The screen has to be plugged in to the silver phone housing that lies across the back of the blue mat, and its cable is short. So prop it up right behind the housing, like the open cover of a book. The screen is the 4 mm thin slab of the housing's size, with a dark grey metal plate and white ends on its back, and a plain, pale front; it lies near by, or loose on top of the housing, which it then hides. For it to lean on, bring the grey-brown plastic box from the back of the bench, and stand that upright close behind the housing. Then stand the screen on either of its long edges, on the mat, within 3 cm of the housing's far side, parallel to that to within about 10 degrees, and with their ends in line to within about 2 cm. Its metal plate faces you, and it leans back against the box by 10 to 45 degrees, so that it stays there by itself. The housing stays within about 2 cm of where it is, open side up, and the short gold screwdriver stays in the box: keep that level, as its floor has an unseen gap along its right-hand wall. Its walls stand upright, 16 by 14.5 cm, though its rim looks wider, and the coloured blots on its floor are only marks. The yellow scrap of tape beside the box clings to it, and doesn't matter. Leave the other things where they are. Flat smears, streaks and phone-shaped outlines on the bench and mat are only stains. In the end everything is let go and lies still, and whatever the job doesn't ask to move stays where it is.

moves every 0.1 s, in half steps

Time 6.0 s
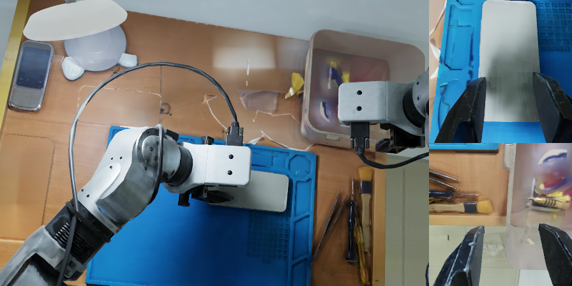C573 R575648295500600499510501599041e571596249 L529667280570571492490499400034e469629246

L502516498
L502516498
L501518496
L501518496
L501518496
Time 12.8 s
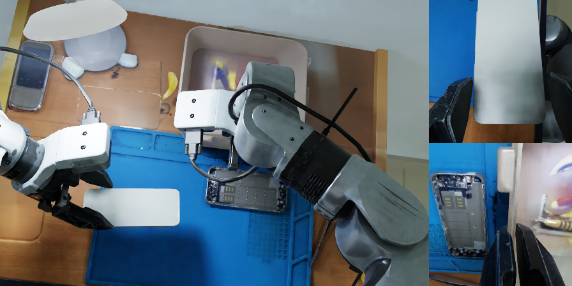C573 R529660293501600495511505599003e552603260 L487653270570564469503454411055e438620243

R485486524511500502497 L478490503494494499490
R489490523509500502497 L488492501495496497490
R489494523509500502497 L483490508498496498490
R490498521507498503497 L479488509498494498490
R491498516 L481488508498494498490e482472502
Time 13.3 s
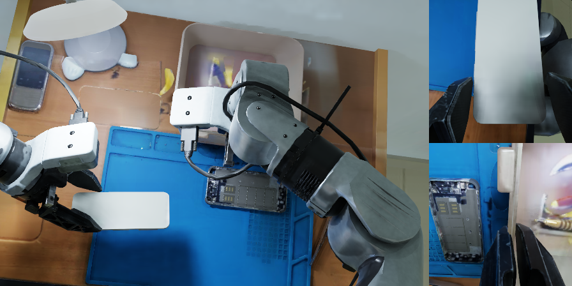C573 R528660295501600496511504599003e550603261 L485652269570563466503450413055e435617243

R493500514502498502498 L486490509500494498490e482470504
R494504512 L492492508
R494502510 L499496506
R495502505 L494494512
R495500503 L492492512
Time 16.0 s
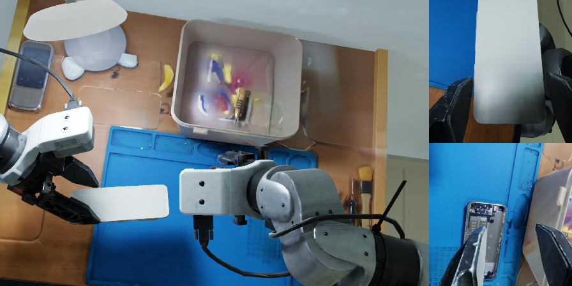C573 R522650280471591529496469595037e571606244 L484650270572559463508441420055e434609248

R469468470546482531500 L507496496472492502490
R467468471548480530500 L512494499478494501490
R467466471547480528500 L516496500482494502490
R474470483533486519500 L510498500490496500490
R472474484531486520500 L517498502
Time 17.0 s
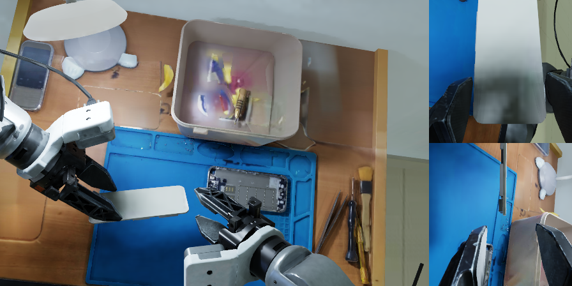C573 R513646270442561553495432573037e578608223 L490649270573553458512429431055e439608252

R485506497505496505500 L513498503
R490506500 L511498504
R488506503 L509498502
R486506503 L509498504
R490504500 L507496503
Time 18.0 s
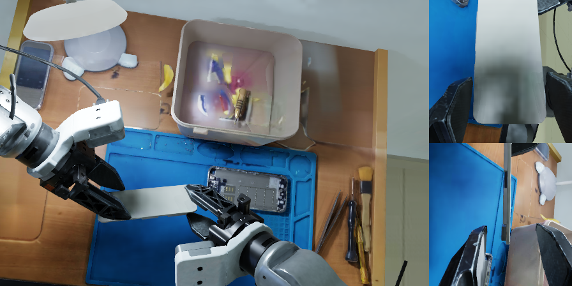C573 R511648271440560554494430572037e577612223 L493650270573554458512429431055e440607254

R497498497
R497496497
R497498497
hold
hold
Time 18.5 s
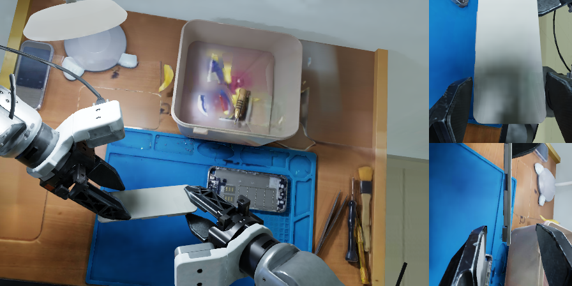C573 R511648271440559554495430571037e577612223 L493649270573553458512429431055e440607254

hold
hold
R500500500500500500463
R500500500500500500463
R500500500500500500477
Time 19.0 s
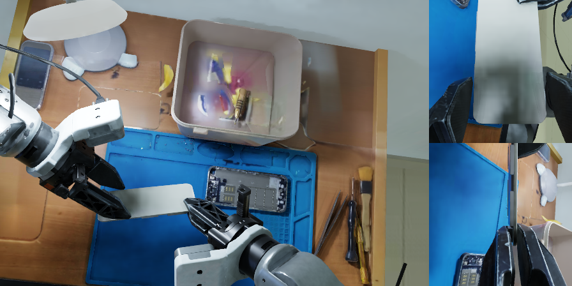C573 R510648270440560553494431572004e577612223 L493649270574553458512429431055e440607254

R498498502
hold
hold
L500500500498500500519
L500500500498500500519
L502502500498500500517
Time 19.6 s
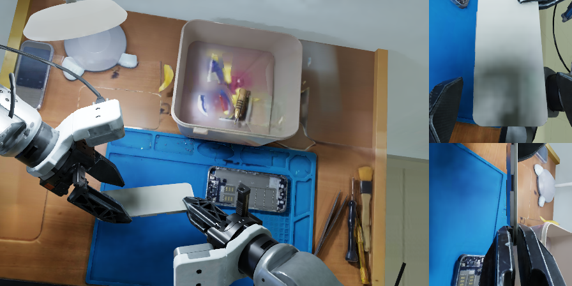C573 R510648271440559554495430571004e576612223 L493649270574553458512429431071e440607254

hold
hold
hold
hold
R523502503496502499497 L478490503504500501500
R543504507492502500497 L459484507506502501500
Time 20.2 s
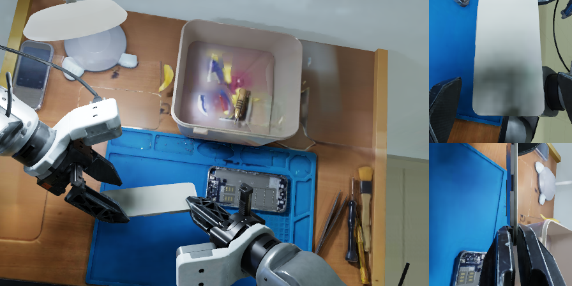C573 R513649271441561553494431572004e577611223 L490649271573554459513429431073e439606253

R554504512480504501497 L453482502516502500500
R547502516472506502497 L464486494525504500500
R545502518462508503497 L474490485535502500500
R545502518460510503497 L485490481541504499500
R548504520457510502497 L489488478543504498500
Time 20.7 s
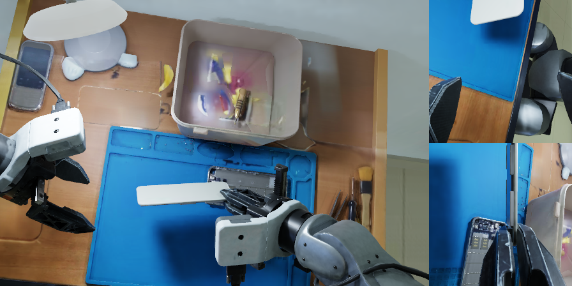C573 R523650274444572540496450586004e580603224 L482647269571564470515445418073e430602245

R550504519457510502497 L491486479545504498500
R550504521455510500497 L491486479544504496500
R552504521455512500497 L492488481545504498500
R550504521455512500497 L492486481547504498500
R549504517455512502497 L490486482547506498500
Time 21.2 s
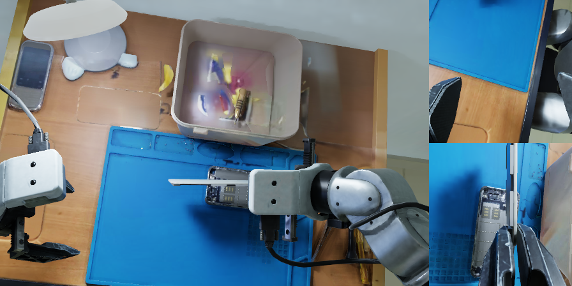C573 R533652278447583517501480598004e579602230 L478646264570570490514473405073e422597233

R551506517455512502497 L490488484545506498500
R553506517455512500497 L493488485543504498500
R552506519457512500497 L495490489533504499500
R547506516461512501497 L498490490522504499500
R536504512473510500497 L503494495514502499500
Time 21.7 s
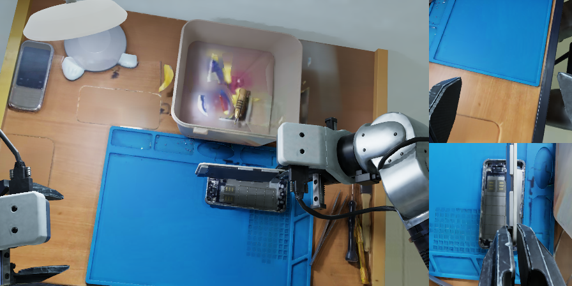C573 R541654281448585496506509599004e575603239 L476645262570571505512495401073e419591225

R530506514482508500497 L499498496506500499500
R522506517488506501497
R517506521492506500497
R516504517494504499497 L496502499
R513500513 L496504499
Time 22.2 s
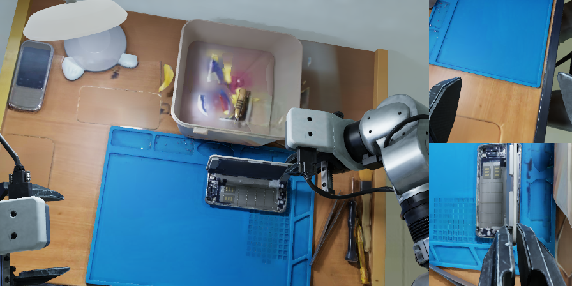C573 R546657283449585487509520598004e571605244 L476644261571570506511498401073e419591224

R509500514
R508500517500504502497
R504500518e488490521
R506500515e492486518
R502496510
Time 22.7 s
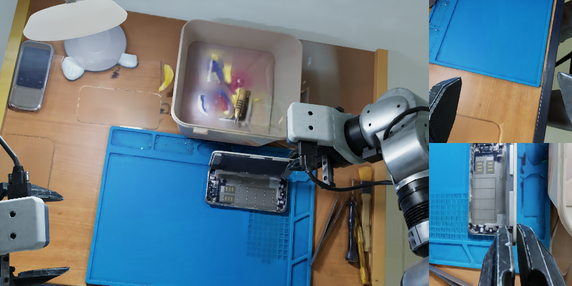C573 R547658285449585486509521597004e569605247 L476644261571570507512497401073e419591224

R502494508
R500490508
R500488510
R500488510
R500492508
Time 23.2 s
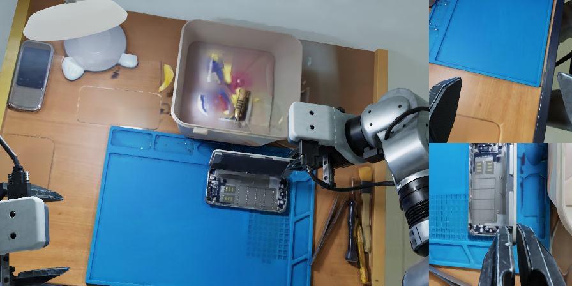C573 R547659285449585487510521597004e569604247 L476644261571570507512497401073e419591224

R501494506
R501496504
hold
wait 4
R501504504
R501508506
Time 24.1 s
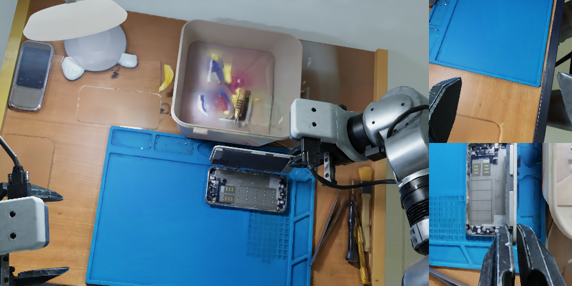C573 R547658286448585488510520597004e569604247 L476644261571570507512497401073e419591224

R504512507
R503514503
R505516503
R504516501
R504518499
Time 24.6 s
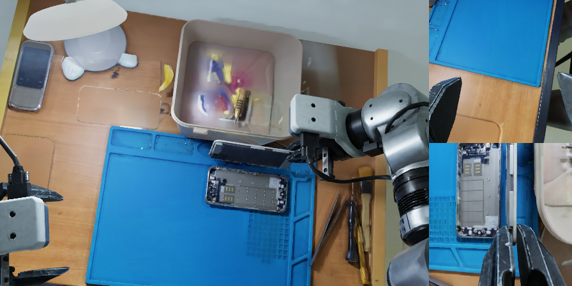C573 R547660289447584489511520597004e566605249 L476644261571570507512497401073e419591224

R503518497
R503514495
R503516495
R501518494
R501516494
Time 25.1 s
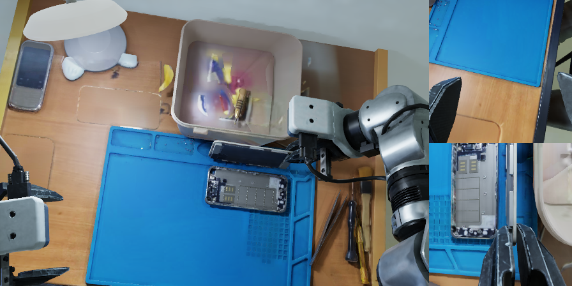C573 R547662289447584489511520597004e564607251 L476644261571570507512497401073e419591224

R503516493e492498508
R503518493e488500511
R499516494
R500518492
R500500500500500500497
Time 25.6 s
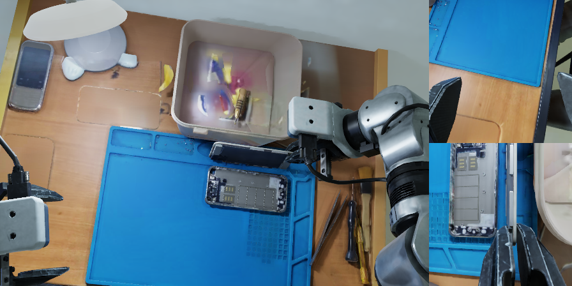C573 R547663289447584489510519598004e563606252 L476644261571570507512497401073e419591224

hold
hold
R501504496
R503504495
R503504495
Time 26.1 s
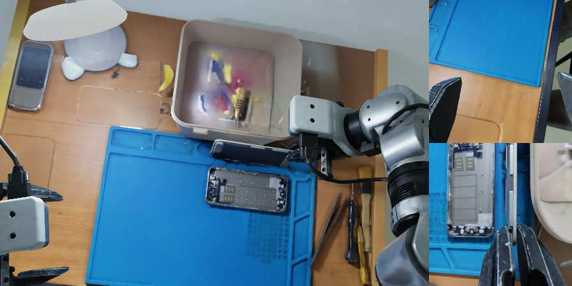C573 R548663289447584490511519598004e563606252 L476644261571570507512497401073e419591224

R499502496
hold
hold
hold
hold
R502502500500500500514
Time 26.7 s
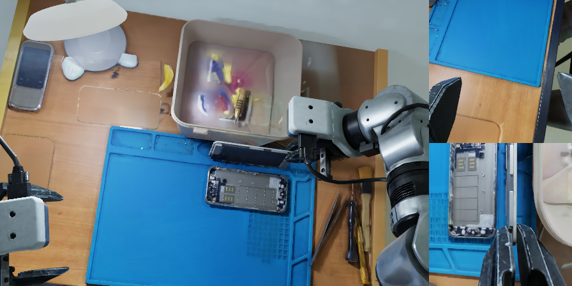C573 R547663289447584489510519598005e563606252 L476644261571570507512497401073e419591224

R502502500500500500511
R500502500500500500509
hold
hold
hold
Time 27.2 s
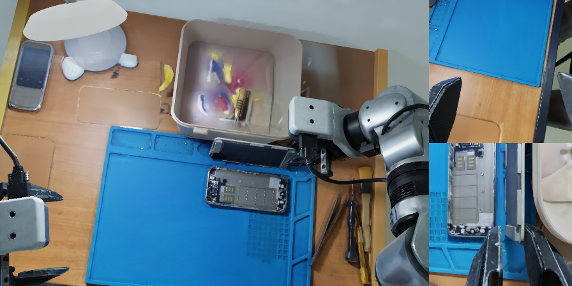C573 R548663289447584489510519598014e564606252 L476644261571570507512497401073e419591224

R508482500
R521464501
R526440496
R521424493504500499500
R512408479
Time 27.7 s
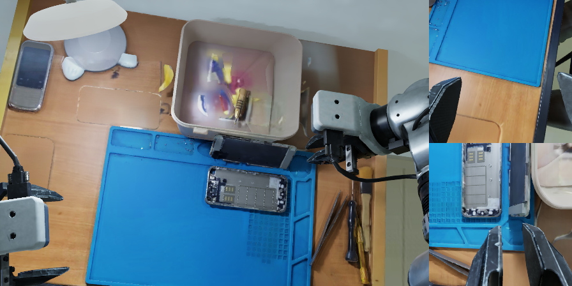C573 R553653288449585490511518598014e569600248 L476644261571570507512497401073e419591224

R499406467504498499500
R495422468
R489440478504498501500
R490468492
R496482501
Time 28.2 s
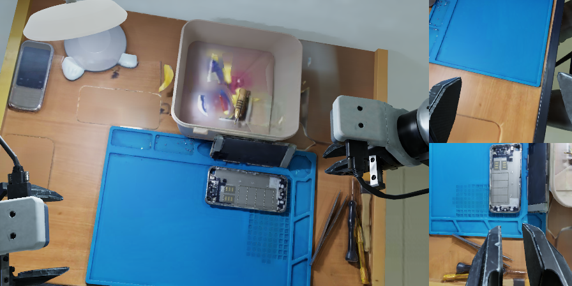C573 R553640282450586490510517598014e577590241 L476644261571570507512497401073e419591224

R497492505
R499492506
R501494506
R503496505
R503498503
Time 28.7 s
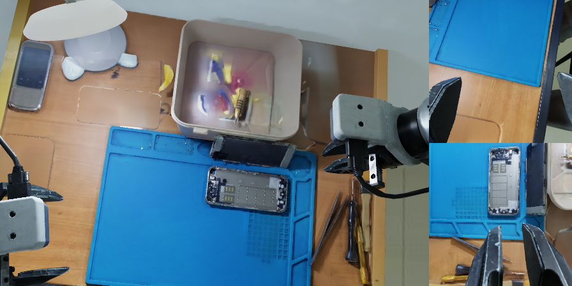C573 R553639282450586491510516598014e577590241 L476644261571570507512497401073e419591224

hold
hold
hold
hold
hold
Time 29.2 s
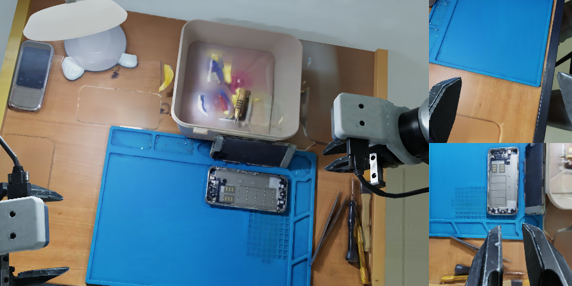C573 R553639283449586491510516598014e577590241 L476644261571570507512497401073e419591224

hold
hold
hold
hold
hold
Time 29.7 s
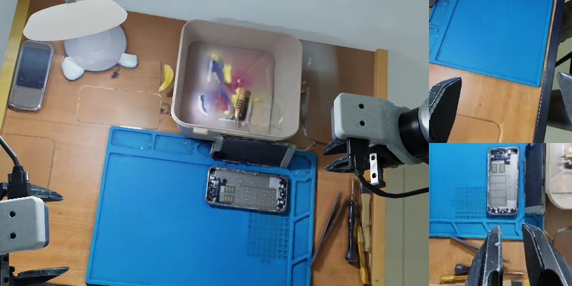C573 R553639283449586491510516598014e577590241 L476644261571570507512497401073e419591224

hold
hold
hold
hold
hold
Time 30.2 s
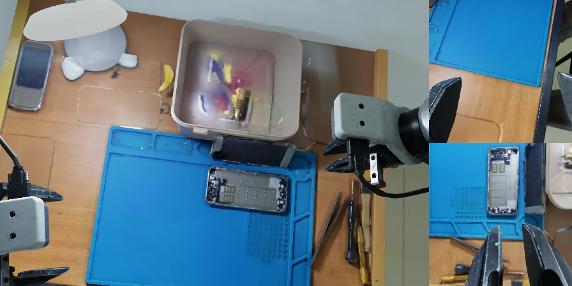C573 R553639283449586491510516598014e577590241 L476644261571570507512497401073e419591224

done
